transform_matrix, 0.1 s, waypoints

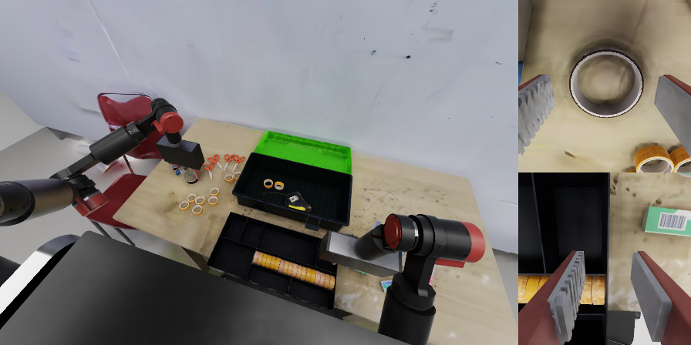R 318 -131 83, 14 0 -99, 0 -100 0, 29. L 498 429 33, 1 0 -100, 0 -100 0, 61. Base. Head 18 52. Camera 106 18 660, 59 20 -78, 30 -95 -1
right matrix: 0.990 -0.004 0.141 0.318 -0.004 -1.000 -0.005 -0.131 0.141 0.004 -0.990 0.083; gripper: 0.029
left matrix: 1.000 -0.001 0.007 0.498 -0.001 -1.000 0.001 0.429 0.007 -0.001 -1.000 0.033; gripper: 0.061
base: 0.000 0.000 0.000
head: 0.314 0.908

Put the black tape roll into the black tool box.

right matrix: 0.991 -0.007 0.131 0.319 -0.006 -1.000 -0.004 -0.131 0.131 0.003 -0.991 0.084; gripper: 0.028
left matrix: 1.000 -0.005 0.006 0.498 -0.005 -1.000 0.005 0.429 0.006 -0.005 -1.000 0.029; gripper: 0.060
head: 0.313 0.902
